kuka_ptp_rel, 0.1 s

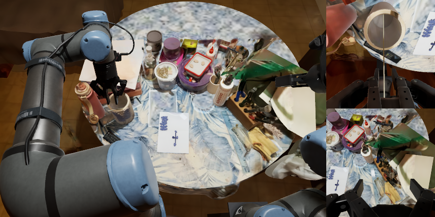R joints -72 -55 -111 -76 83 14, 381 -319 419, 48 2 -88, 2 -100 -1, 88. L joints -77 -97 -92 -104 96 11, 436 266 239, -42 0 -91, 1 -100 0, 27. Camera 32 58 940, 46 1 -89, -1 -100 -2

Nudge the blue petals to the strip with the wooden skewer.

R: GRIP(87.6)
L: PTP_REL {A1 -0.03, A2 -0.14, A3 0.55, A4 -0.41, A5 -0.01, A6 -0.03}
L: GRIP(30.4)
